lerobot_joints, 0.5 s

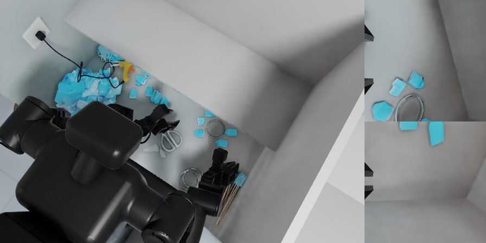R joints 35 -20 5 -123 -2 47 -19, 307 -330 65, 68 -29 -68, 5 -90 44, 11. L joints 2 27 -51 -114 35 35 37, 339 -6 91, 70 -33 -64, -43 -90 0, 45. Camera 54 -233 1431, 21 13 -97, 54 -84 0
{"right_j1.pos": 34.9, "right_j2.pos": -19.7, "right_j3.pos": 4.9, "right_j4.pos": -123.5, "right_j5.pos": -2.0, "right_j6.pos": 46.7, "right_j7.pos": -18.6, "right_grip.pos": 10, "left_j1.pos": 2.4, "left_j2.pos": 26.7, "left_j3.pos": -50.5, "left_j4.pos": -114.1, "left_j5.pos": 35.1, "left_j6.pos": 34.8, "left_j7.pos": 36.6, "left_grip.pos": 42}

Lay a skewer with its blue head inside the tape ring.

{"right_j1.pos": 17.6, "right_j2.pos": -9.2, "right_j3.pos": 3.2, "right_j4.pos": -125.1, "right_j5.pos": -16.2, "right_j6.pos": 70.0, "right_j7.pos": -19.5, "right_grip.pos": 0, "left_j1.pos": 2.4, "left_j2.pos": 26.7, "left_j3.pos": -50.5, "left_j4.pos": -114.1, "left_j5.pos": 35.1, "left_j6.pos": 34.8, "left_j7.pos": 36.6, "left_grip.pos": 43}
